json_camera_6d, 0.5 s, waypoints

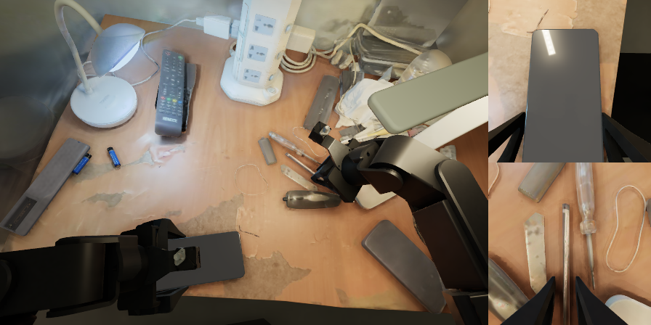R 156 26 524, -39 15 91, 60 -70 38, 21. L -107 165 418, 46 26 85, 13 93 -35, 77. Camera 480, 13 -39 -91
{"right": {"position": [0.156, 0.026, 0.524], "rotation": [-0.696, -0.694, -0.183, 0.602, -0.704, 0.377], "gripper": 0.021}, "left": {"position": [-0.107, 0.165, 0.418], "rotation": [0.879, -0.276, -0.389, 0.135, 0.926, -0.352], "gripper": 0.077}}

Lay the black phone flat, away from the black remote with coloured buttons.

{"right": {"position": [0.156, 0.026, 0.524], "rotation": [-0.696, -0.694, -0.184, 0.602, -0.703, 0.379], "gripper": 0.022}, "left": {"position": [-0.104, 0.165, 0.419], "rotation": [0.875, -0.276, -0.398, 0.133, 0.927, -0.351], "gripper": 0.065}}
